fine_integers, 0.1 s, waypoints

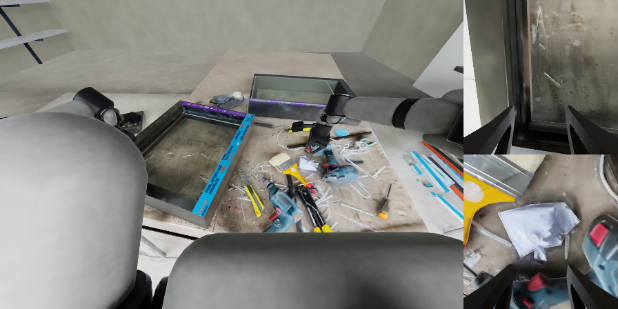R 568 -289 111, 4 -3 -100, 92 -39 5, 45. L 519 458 155, 28 11 -95, -35 -91 -21, 44. Base. Camera 63 61 588, 70 -1 -71, -1 -100 0
56846,-28867,11122,25841,17075,309,4462,51947,45847,15519,-28941,5701,-3813,4368,0,0,0

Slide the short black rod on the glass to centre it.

56551,-29069,11056,25819,17078,301,4514,52012,45796,15439,-29044,5768,-3879,4514,0,1,4
